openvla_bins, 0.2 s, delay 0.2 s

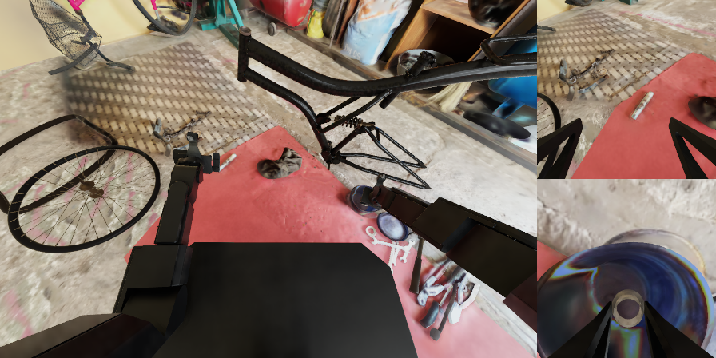R 448 100 781, 11 25 96, 92 33 -19, 35. L -248 -91 634, -10 -49 87, 99 6 15, 99. Base. Camera 770, 0 -49 -87

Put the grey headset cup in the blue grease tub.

129 129 129 127 129 129 46 128 128 128 128 128 128 253 128 128 128
